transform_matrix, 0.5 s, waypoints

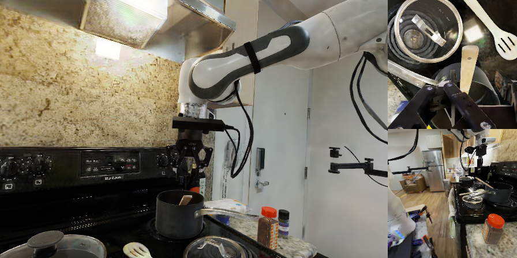R 627 -7 286, 3 -4 -100, 82 58 0, 53. Camera 350 513 417, 45 -89 3, -89 -45 6
matrix: -0.577 0.817 0.026 0.627 0.816 0.577 -0.035 -0.007 -0.044 0.000 -0.999 0.286; gripper: 0.053

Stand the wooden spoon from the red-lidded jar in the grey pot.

done
